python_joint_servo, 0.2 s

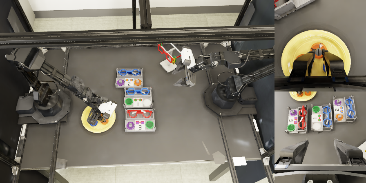R joints -3 -39 51 -2 35 2, 21 -177 213, 5 71 -70, 100 -8 0, 63. L joints -16 -3 52 -9 24 19, -93 180 27, -14 -27 -95, -89 46 0, 15. Camera -628 38 1175, 52 -3 -86, -5 -100 0
right.servo_j([-0.050, -0.681, 0.887, -0.034, 0.606, 0.035])
right.gripper.move(0.063)
left.servo_j([-0.282, -0.053, 0.904, -0.151, 0.427, 0.339])
left.gripper.move(0.015)

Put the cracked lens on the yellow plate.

left.servo_j([-0.286, -0.054, 0.915, -0.148, 0.416, 0.335])
left.gripper.move(0.000)
